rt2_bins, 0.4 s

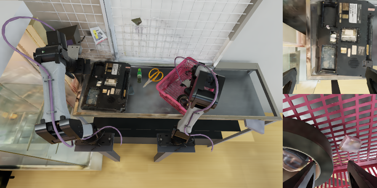R 262 -353 38, -15 -13 -98, 54 -84 3, 40. L 273 269 301, 46 -2 -89, -1 -100 1, 90. Camera -175 -19 896, 47 -1 -88, 1 -100 2

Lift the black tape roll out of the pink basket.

0 128 128 123 128 128 128 142 128 128 128 128 128 128 0
